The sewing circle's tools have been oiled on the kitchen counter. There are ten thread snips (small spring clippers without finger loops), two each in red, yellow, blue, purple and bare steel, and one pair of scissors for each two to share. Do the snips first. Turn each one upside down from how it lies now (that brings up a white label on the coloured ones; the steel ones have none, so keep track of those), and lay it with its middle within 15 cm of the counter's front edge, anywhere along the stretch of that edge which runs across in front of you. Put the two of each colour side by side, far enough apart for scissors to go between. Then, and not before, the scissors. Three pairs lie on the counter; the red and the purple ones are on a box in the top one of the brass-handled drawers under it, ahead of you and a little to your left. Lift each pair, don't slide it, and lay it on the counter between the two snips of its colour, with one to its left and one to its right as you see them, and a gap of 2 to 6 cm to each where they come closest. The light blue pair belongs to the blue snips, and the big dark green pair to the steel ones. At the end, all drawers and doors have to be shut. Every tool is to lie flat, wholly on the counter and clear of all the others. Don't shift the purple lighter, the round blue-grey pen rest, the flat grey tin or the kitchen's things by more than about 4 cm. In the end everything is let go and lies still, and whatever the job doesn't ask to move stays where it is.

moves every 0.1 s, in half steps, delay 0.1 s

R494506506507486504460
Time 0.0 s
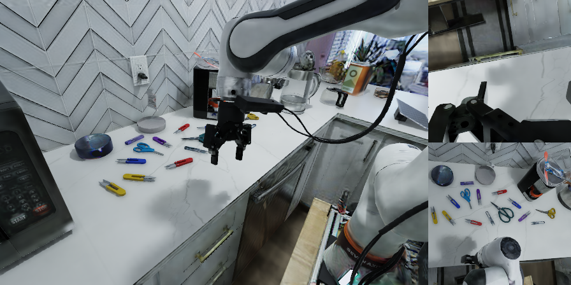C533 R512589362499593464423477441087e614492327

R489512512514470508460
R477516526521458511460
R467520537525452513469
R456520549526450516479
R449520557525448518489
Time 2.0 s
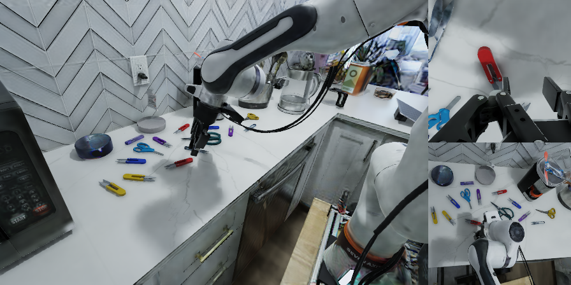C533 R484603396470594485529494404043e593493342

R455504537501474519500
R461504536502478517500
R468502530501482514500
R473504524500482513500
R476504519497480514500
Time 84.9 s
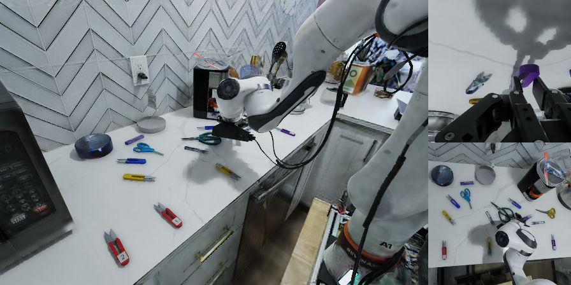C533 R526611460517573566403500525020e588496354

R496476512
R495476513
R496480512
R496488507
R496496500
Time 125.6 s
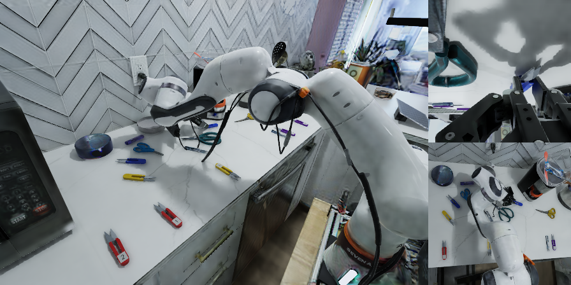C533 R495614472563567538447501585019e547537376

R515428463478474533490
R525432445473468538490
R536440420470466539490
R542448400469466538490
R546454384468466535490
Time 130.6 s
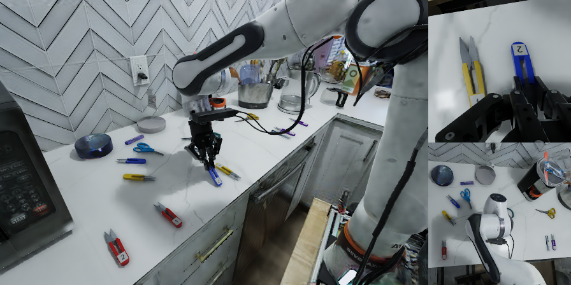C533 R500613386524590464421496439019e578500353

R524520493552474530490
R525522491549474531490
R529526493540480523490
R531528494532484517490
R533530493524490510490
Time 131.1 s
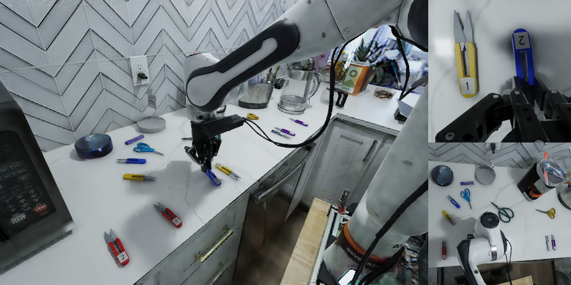C533 R498613385510598485429496429019e586495343

R535530494517492502514
R537528495513496498514
R534524496511496497514
R529518497510498498506
R525512500510498498500
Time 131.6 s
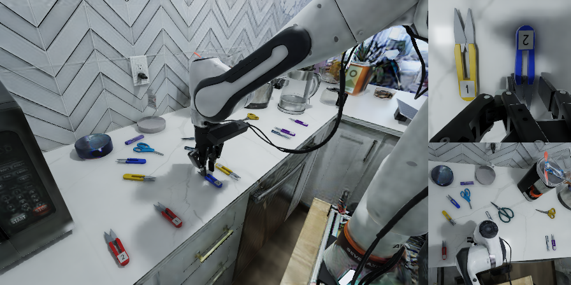C533 R499616385508599489431497428033e589494340

R523508499508498498500
R522504498508498498500
R515500497505500498500
R510498498
R504498500
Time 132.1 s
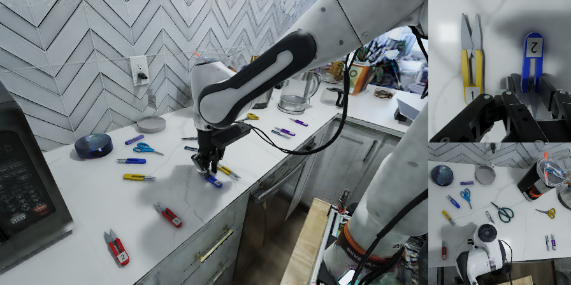C533 R502617384509599492433500426033e590493339

hold
hold
R497502501
R497502501
R497502501
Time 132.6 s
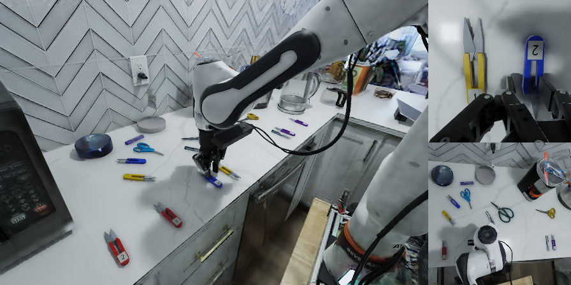C533 R503617385509599493432501427033e591493337

R497502501
R497502501
R497502501
R497502501
R497484501
R497466501
R479444505506492506500
R467426507511484513500
R448426508513478514515
R435436511514476516515
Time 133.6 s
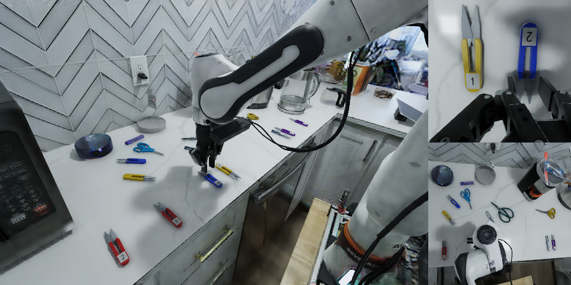C533 R497610386504600497434501425036e591493337

R422454515513474518512
R413468519513474518500
R408478523511474517500
R401486524509474516500
R398490525509474516500
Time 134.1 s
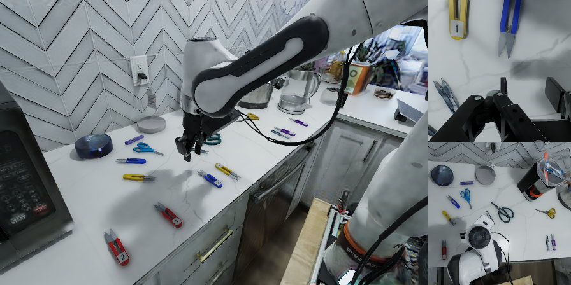C533 R483602389492599507444501417048e590493337

R396494526509474516500
R395496528508474518500
R393498527508474518500
R395500528508474518500
R393502527508474518500
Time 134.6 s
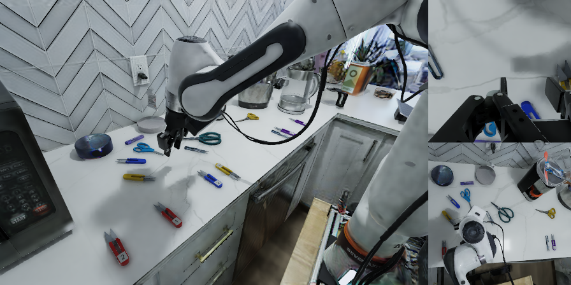C533 R465601393478597512454501411048e583496343

R393504527508474518500
R395506528508474520500
R421506521504478514500
R428508520505480512500
R433506519505482512500
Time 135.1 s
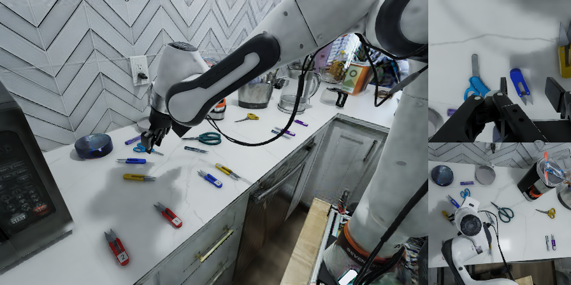C533 R449602397467593513464500407048e575499350

R436502518505482512500
R447502515504484509500
R454506514504484509500
R459506512504486509500
R464508512504486509500
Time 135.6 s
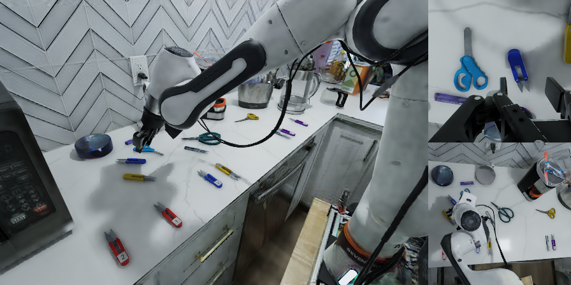C533 R440603399459590512471500404048e571502354

R468506510504486509500
R469506511504486509500
R472504510502486508500
R473504513502488510500
R478504511501490507500
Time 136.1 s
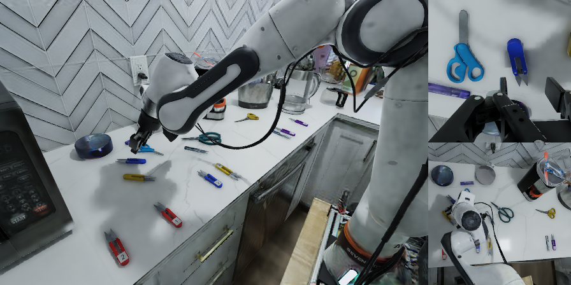C533 R437604399455588512476501403048e569504356

R484502509500492504500
R487500507500492504500
R490498506500494504500
R492498507501494503500
R494498506
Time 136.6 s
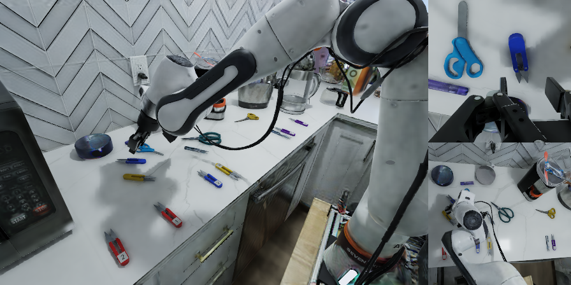C533 R435604400453587511477501403048e568505357

R495498504
R495500504
hold
hold
hold
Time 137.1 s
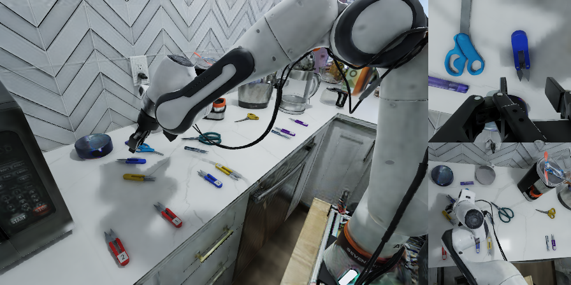C533 R434604401452587511480501402048e568505358

hold
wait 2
R503520499503500515500
R503538499505500530500
R508544498505500525500
R517552498505500525500
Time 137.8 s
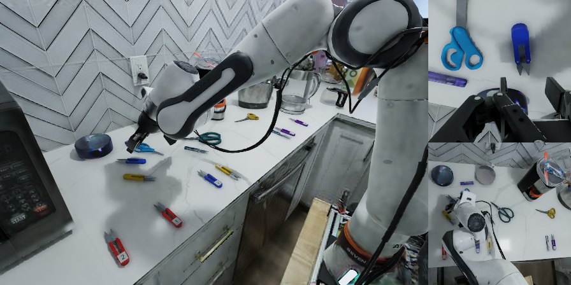C533 R433607401443581512480500402048e567507360

R514544496506500523500
R512536495506500523500
R513534493505500521500
R511526492504500514500
R509522491503498511500
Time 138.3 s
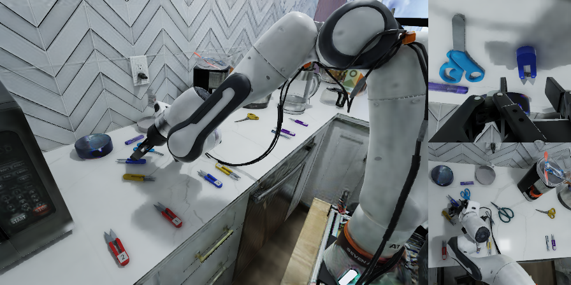C533 R434614402431571515478500402048e565511367

R507518490505498512500
R507518490504498514500
R508520489503496511500
R509520487503496506500
R507516488503496504500
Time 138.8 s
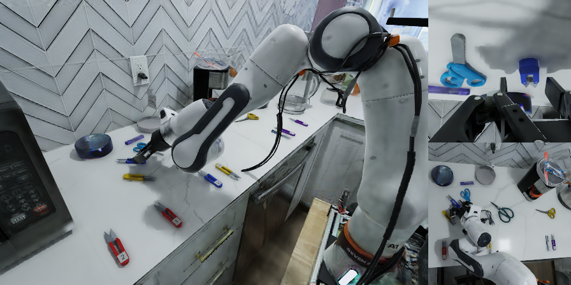C533 R434616402426565517477499403048e564514371

R505510487
R506506485
R506506485503494499500
R506506485503494499500
R507508488
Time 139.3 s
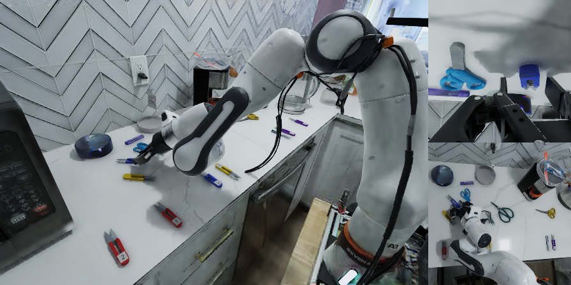C533 R434617401426565516479500402048e564515372

R506508492
R505506498498500499460
R504504500498500499460
R502502501498500499460
R502502501498500499465
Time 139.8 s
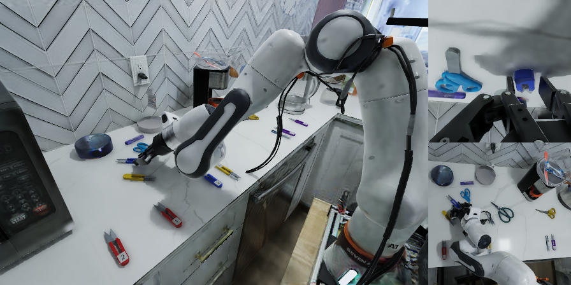C533 R435617401426565516480501402023e564515372

R501502498498500499475
R501502498498502499479
R501502498498502499479
R501502498498502499479
hold
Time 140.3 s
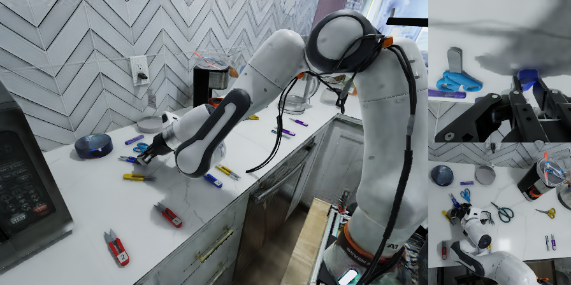C533 R435617401425565516480501402021e564515373

hold
hold
hold
hold
hold
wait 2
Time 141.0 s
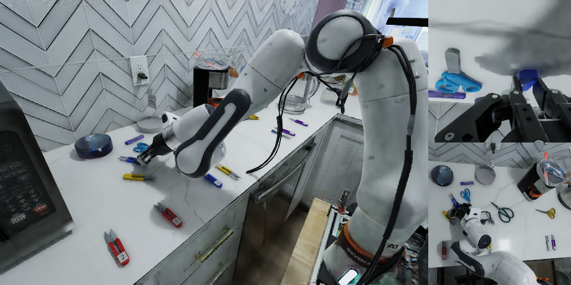C533 R434617400425565516479500402021e564515372

hold
hold
R502478501
R502454501499500497490
R507436495494504481490
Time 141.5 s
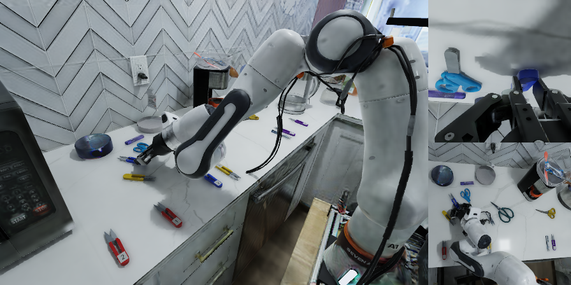C533 R435617400427566515479500402021e565512367

R512420490493510467490
R521410482491514457490
R527400467491516454490
R537398452487516452490
R549410451485516451490
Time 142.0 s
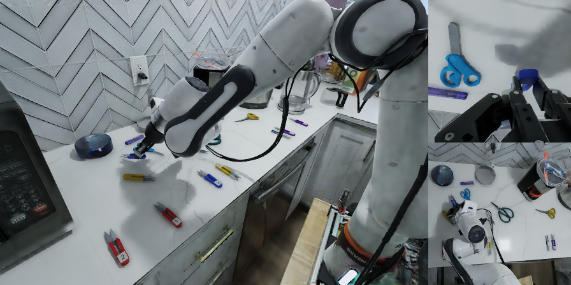C533 R439604394450586514472499404021e569503352

R555426457485516451490
R557436462486516450490
R553444460486514450490
R549446458486514450490
R546454457485514451490
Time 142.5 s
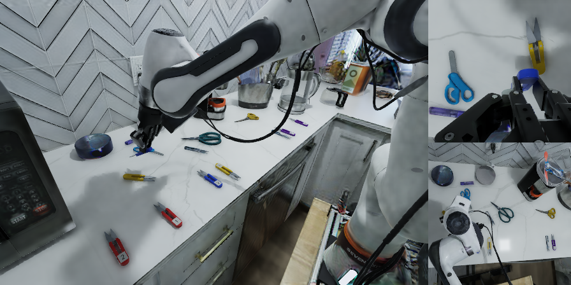C533 R451594384479598507463499407021e575498344

R543464457483514450490
R541478458483512452490
R536490458481512451490
R533500456478514452490
R528506452474514452490
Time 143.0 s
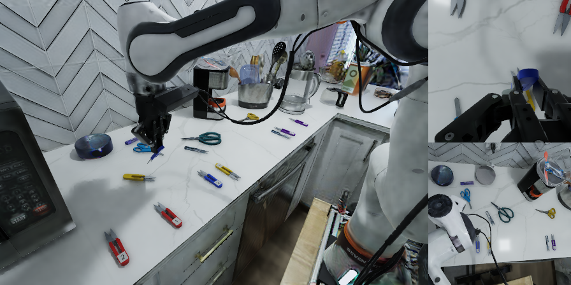C533 R465589373515599494453502412021e571501345

R526506448470514454490
R527504446470514454490
R527502444469514456490
R528502443467516455490
R530502444466516457490
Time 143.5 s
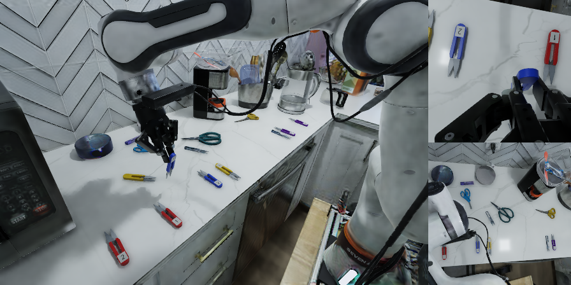C533 R476590362542587475445502416021e561507349

R530504444466516457490
R534508445464516458490
R535512446464516458490
R533520452463518460490
R530524457461518459490
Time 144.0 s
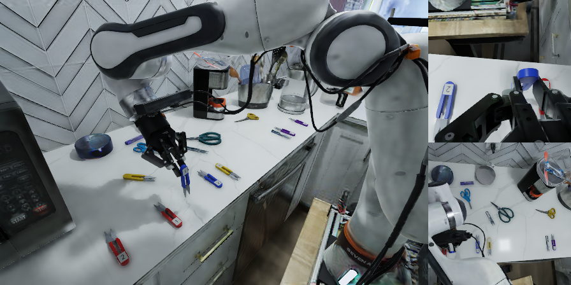C533 R486592352559568456439503421021e554513353

R515532472462518461490
R502538483461516463490
R479548505472512476490
R461554522482508488490
R444546536490504497490
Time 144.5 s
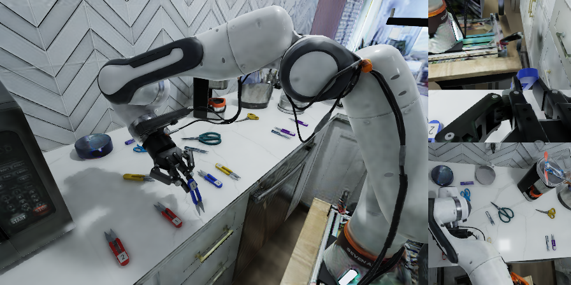C533 R490601348567546441433503426021e546523358

R437534541495504502490
R432528547501502507490
R428534554505504512490
R433542553517502523490
R442548553526502532490
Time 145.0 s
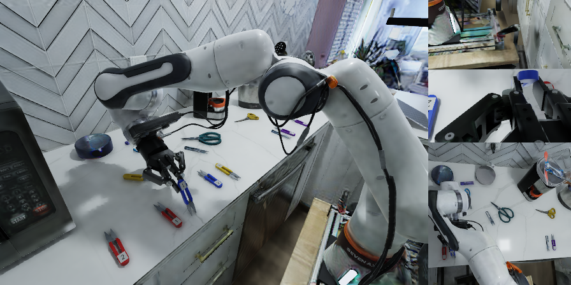C533 R481605354565549442432502427021e542530361

R451548544535500541490
R460542537540500549490
R476532528542496549490
R490526522543494550490
R501524519542494549490
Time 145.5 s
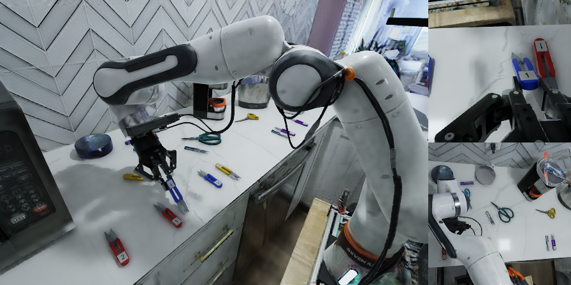C533 R472610359547576456430502429021e548521356

R511524517541494547490
R516524517541494547490
R516526517541494547490
R518528514542494545490
R518528512541494542490
